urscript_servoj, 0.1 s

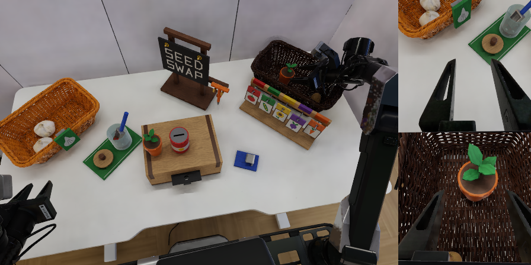R joints -22 148 -112 24 47 -50, 546 -432 94, 62 53 -58, 65 -76 0, 66. L joints 1 64 -22 -8 0 -1, 254 328 214, 85 -1 -53, -1 -100 1, 39. Camera 45 7 757, 46 -9 -89, -18 -98 0
servoj([-0.3907, 2.5798, -1.9625, 0.4105, 0.8130, -0.8673]) # right
rq_move(84) # right
servoj([0.0131, 1.1155, -0.3904, -0.1479, -0.0069, -0.0112]) # left
rq_move(153) # left

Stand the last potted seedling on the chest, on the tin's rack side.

servoj([-0.3965, 2.6101, -2.0139, 0.4406, 0.8185, -0.8685]) # right
rq_move(83) # right
rq_move(152) # left
